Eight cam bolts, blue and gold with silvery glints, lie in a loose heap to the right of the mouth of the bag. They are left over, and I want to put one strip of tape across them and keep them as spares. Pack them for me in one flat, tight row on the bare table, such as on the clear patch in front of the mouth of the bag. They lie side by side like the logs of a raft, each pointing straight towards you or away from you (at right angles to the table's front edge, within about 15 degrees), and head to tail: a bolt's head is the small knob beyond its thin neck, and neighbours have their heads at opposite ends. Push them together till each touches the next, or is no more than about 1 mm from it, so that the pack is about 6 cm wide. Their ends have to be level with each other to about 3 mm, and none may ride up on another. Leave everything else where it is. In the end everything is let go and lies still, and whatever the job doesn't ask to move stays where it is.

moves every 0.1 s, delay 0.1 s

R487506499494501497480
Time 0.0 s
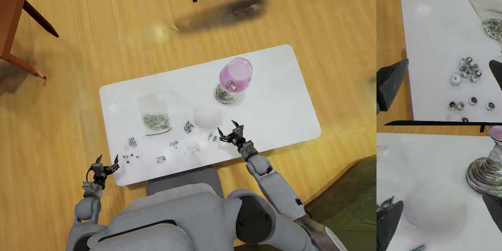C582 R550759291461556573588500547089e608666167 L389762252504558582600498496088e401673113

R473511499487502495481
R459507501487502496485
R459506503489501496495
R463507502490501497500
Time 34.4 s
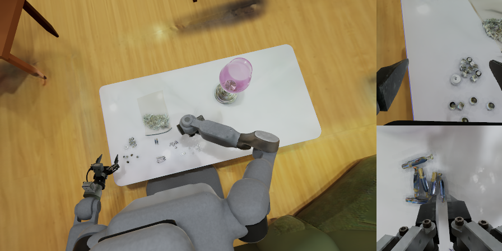C582 R499802284499600502551502414013e579696253 L389762252504558582600498496088e401673113

R501508501
R501509501
R501506501
R501503500e498505495
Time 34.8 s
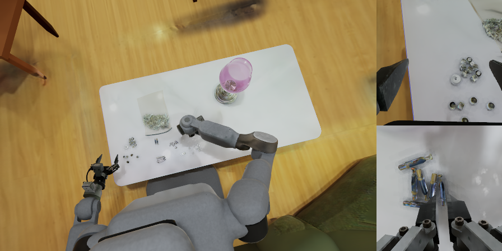C582 R499804284499600501551502414013e579697252 L389762252504558582600498496088e401673113

Re499504495
hold
hold
hold
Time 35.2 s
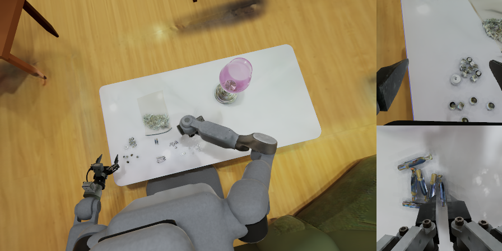C582 R499805284499600501551502414013e578698251 L389762252504558582600498496088e401673113

R501501500
R501502499
R501504499
R500505499
R500504500
R500504500
R500504500e497506494
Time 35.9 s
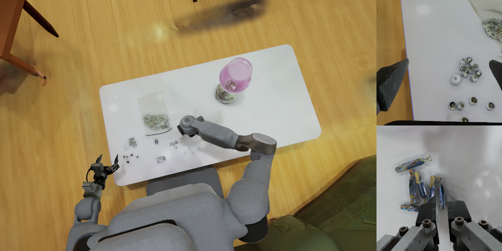C582 R500806284500600501551502414013e578699250 L389762252504558582600498496088e401673113

R500503499e497506493
R499502498499500500495
R500501499499500500495
R500500500500500500493
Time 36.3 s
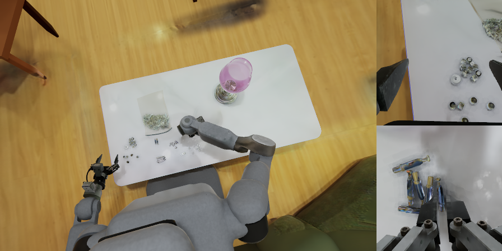C582 R500808284500600501551501414010e577700249 L389762252504558582600498496088e401673113

R500499501500500500495
R500499501500500500495
R500499501500500500495
R500500501500500500495
R500497500500500500504
R500494500
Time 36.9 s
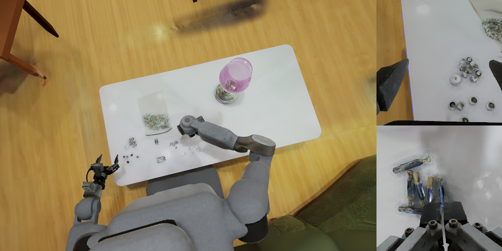C582 R500807284500600501551501414007e577700249 L389762252504558582600498496088e401673113

R500489501
R501486502
R501490502
R501496501
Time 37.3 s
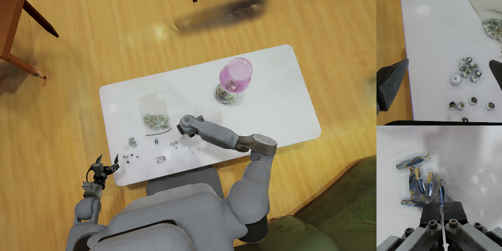C582 R499803284500600501551501414007e578699250 L389762252504558582600498496088e401673113

hold
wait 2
R491497497500492500500
R480494494500484500500
R467493490500480500500
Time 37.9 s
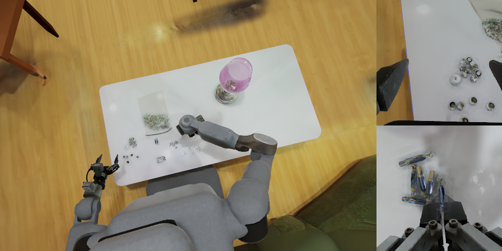C582 R498802283500600501557500418007e577699251 L389762252504558582600498496088e401673113

R462493489500480500500
R473496492500488501500
R475498493501488501500
R471500491500483500500
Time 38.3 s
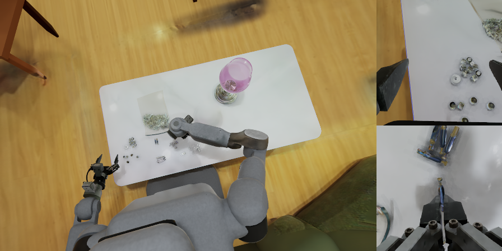C582 R487800280500600501575501433007e570699256 L389762252504558582600498496088e401673113

R474499491500487500500e479498515
R475499494500488500500e479496515
R471501492500484499500
R474500493500488500500
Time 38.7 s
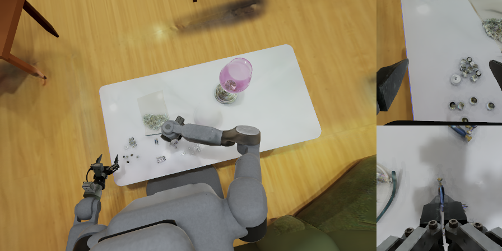C582 R477800277500600500587501450007e562699261 L389762252504558582600498496088e401673113

R474501492500487500500
R472503492501484500500
R475502492500488501500e477495512
R478503493500489500500e478494512
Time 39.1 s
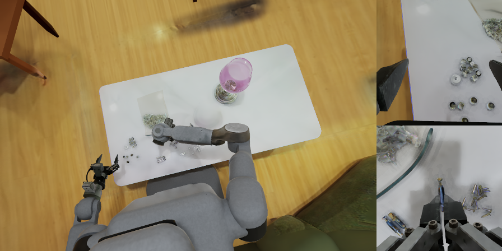C582 R466800273499600500595501468007e552699264 L389762252504558582600498496088e401673113

R481505497501488499500
R476504493500488500500
R485503496500492500500
R488503498501492500500
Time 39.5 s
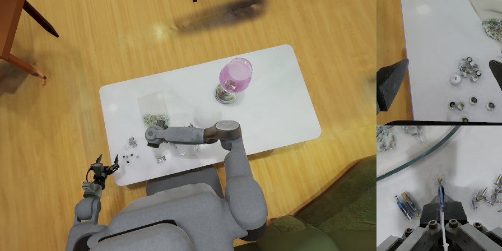C582 R458802270499600500599501483007e544698267 L389762252504558582600498496088e401673113

R489504497501490500500e486493508
R489504496500490500500e486492508
R492502500500492500500
R494502500500495500500
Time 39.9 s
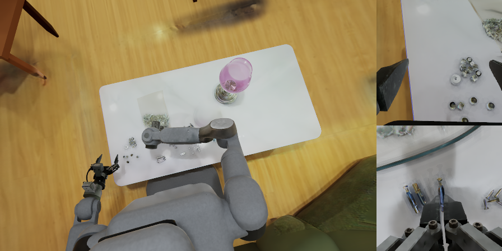C582 R454803269499600500600501496007e539696269 L389762252504558582600498496088e401673113

R494503499500490500500
R493504498500485500500
R495503499501488500500
R496502500501490500500
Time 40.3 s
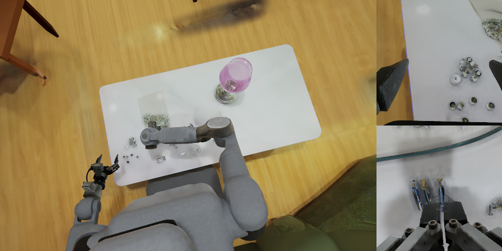C582 R452804269499600500599501511007e536695270 L389762252504558582600498496088e401673113

R497502499500489500500
R497501500500493500500
hold
hold
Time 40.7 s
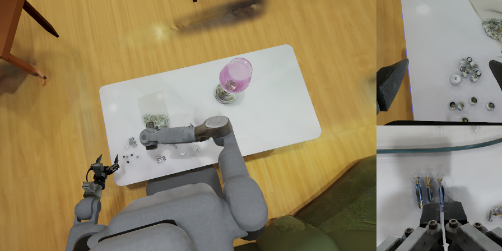C582 R452805269499600500598501522007e535694271 L389762252504558582600498496088e401673113

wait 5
R500502500
R500505501
R499506500
R499506498
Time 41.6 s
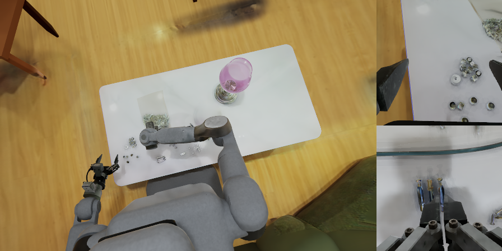C582 R451806269499600500598501522007e534694271 L389762252504558582600498496088e401673113

R498504497
R499503498
R499501498
hold
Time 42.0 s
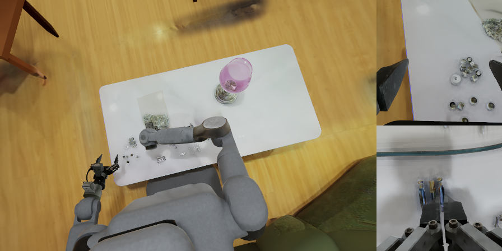C582 R450807269499600500598501522007e533695270 L389762252504558582600498496088e401673113

hold
hold
hold
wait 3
R500500500500500500514
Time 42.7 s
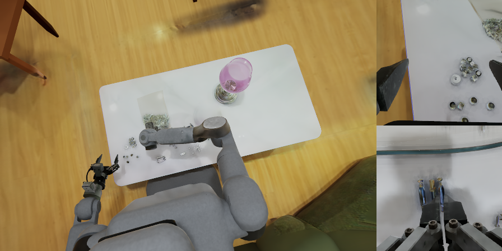C582 R450807269499600500598501522007e533695270 L389762252504558582600498496088e401673113

R500500500500500500505
hold
hold
hold
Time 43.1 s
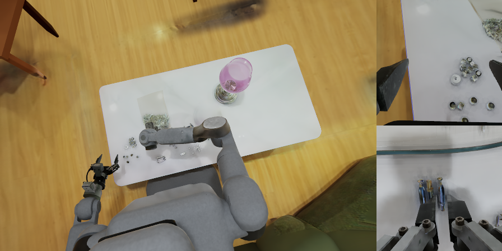C582 R450807269499600500598501522013e533695270 L389762252504558582600498496088e401673113

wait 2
R500496500
R500492500
R501487502
R503483504
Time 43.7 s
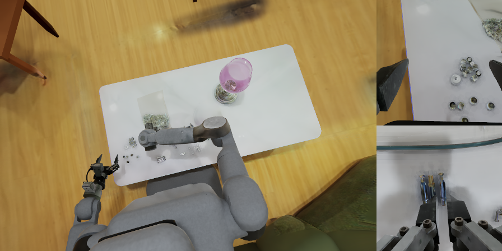C582 R450805268499600500597501522013e534694271 L389762252504558582600498496088e401673113

R514486509
R522491514500499500500
R532495519
R533495519501499500500
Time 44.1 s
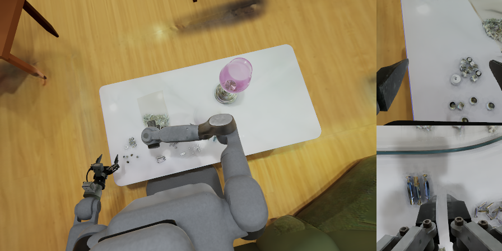C582 R457801271499600500597501523013e540692273 L389762252504558582600498496088e401673113

R526496514
R526497514
R529497516500498501500
R527498516
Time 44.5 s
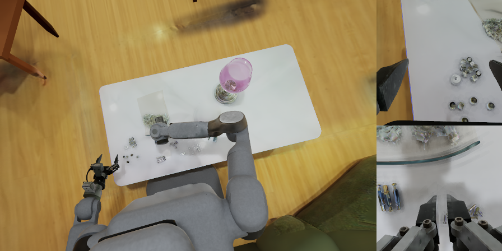C582 R467799276499600500597501525013e550689275 L389762252504558582600498496088e401673113

R528498515
R529497515
R527498515500499499500e522496497
R524498514e520496496
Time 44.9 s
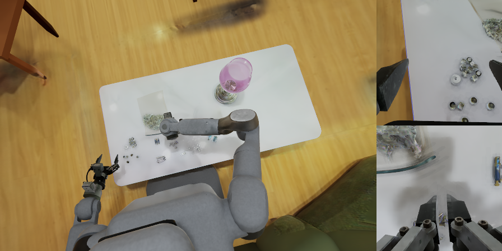C582 R478799281499600500596501526013e559685275 L389762252504558582600498496088e401673113

R521498510
R523498512
R516498510
R512498508501499500500
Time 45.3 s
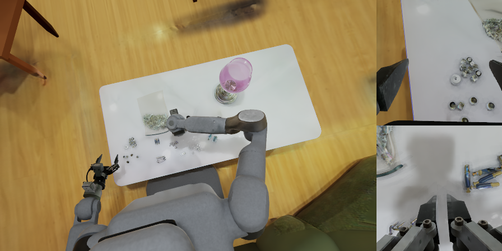C582 R486798285499600499596501527013e566683274 L389762252504558582600498496088e401673113

R511498507
R511498506
R510498506
R507498505
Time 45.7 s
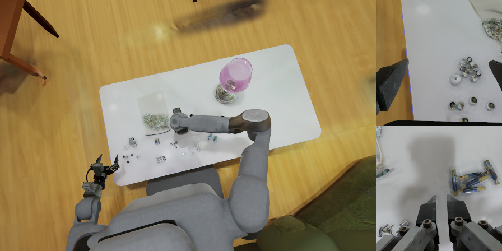C582 R490798287499600500596501528013e569681274 L389762252504558582600498496088e401673113

R507498505e504490505
R507498505500499500500e504489506
R508498506
R506499504
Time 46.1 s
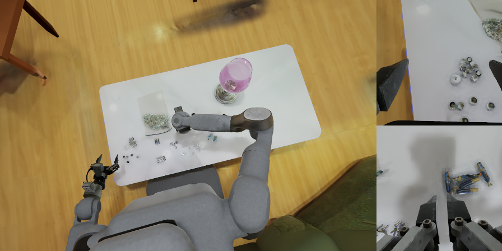C582 R492797288499600500596501528013e570679275 L389762252504558582600498496088e401673113

R504499503
R503499502
R502499502
R501499502
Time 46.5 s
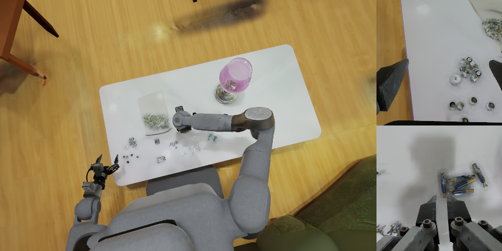C582 R493797289499600500596501529013e571678276 L389762252504558582600498496088e401673113

R501500502
R501500502
R502500501
R502500501
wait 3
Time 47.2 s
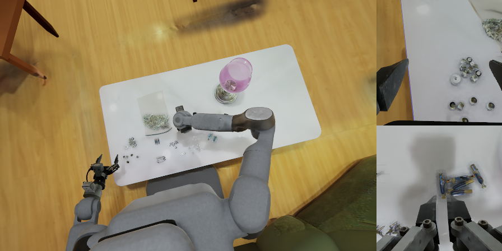C582 R494797289499600500596500529013e571678275 L389762252504558582600498496088e401673113

R500506500
R500511500
R501513498
R500510497
R499508498
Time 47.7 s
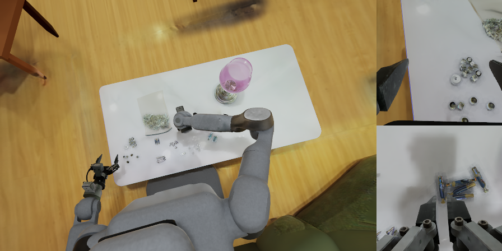C582 R494800289499600500596501529013e570679275 L389762252504558582600498496088e401673113

R499508499
R499509498e495498503
R500509498e495498504
R500507500
